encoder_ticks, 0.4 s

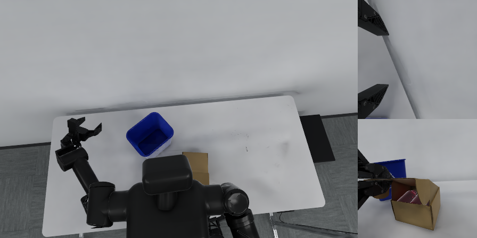R joints 71 -15 19 -108 -90 -11 45, 72 -132 201, 93 25 -27, -29 3 -96, 2. L joints -3 14 32 -95 -17 28 -63, 494 435 236, 76 -32 -56, -39 -92 -1, 103. Camera -10 -43 1512, 35 -2 -94, -6 -100 0
2856,1880,2263,817,1023,1920,2555,2,2012,2212,2415,971,1860,2361,1335,103

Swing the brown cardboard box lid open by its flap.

2915,1827,2242,578,1025,1913,2383,0,2012,2212,2415,971,1860,2361,1335,103
